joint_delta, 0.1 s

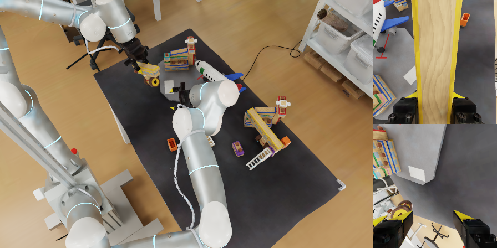R joints -16 -71 51 93 -53 29 81, 565 69 141, -25 67 -70, -39 -73 -55, 65. L joints -14 -15 21 112 28 42 69, 534 274 170, 13 -32 -94, -98 -20 -7, 31. Camera 181 -611 1260, 28 41 -87, 83 -56 0

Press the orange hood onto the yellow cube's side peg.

R534600443600449456553501 L500500500500500500500469
